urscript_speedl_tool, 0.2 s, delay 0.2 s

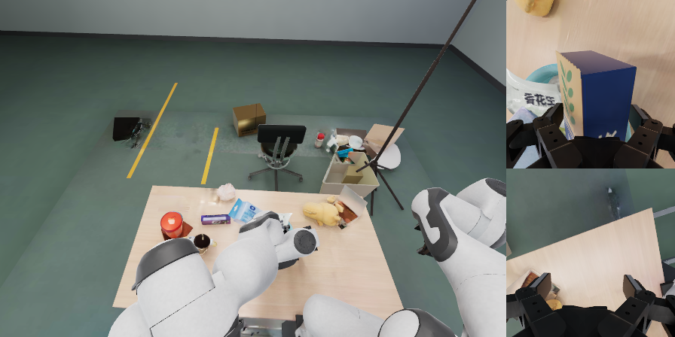R 602 754 291, 0 100 0, -36 0 -93, 85. L 168 943 346, 1 94 33, 22 32 -92, 77. Camera 1064, 2 78 63, 100 -2 0

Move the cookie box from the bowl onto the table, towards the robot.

speedl(in_tool([0.000, 0.000, 0.000, 0.00, 0.00, 0.00]), a=5) # right
rq_move(0) # right
speedl(in_tool([0.001, -0.022, 0.000, -0.01, -0.01, -0.02]), a=5) # left
rq_move(76) # left
